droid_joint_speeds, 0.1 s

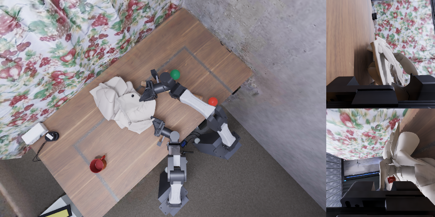R joints 7 132 114 0 -52 79, 559 -19 233, 49 85 -19, -14 -14 -98, 10. L joints -43 134 59 76 -65 -87, 463 -5 77, 93 36 1, 0 -4 100, 56. Camera 312 47 1230, 13 -12 -98, -69 -73 0

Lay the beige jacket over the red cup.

[0.01, 0.02, 0.06, -0.10, 0.03, -0.05, 1.00, 0.04, 0.01, 0.07, -0.02, 0.02, 0.00, 0.33]
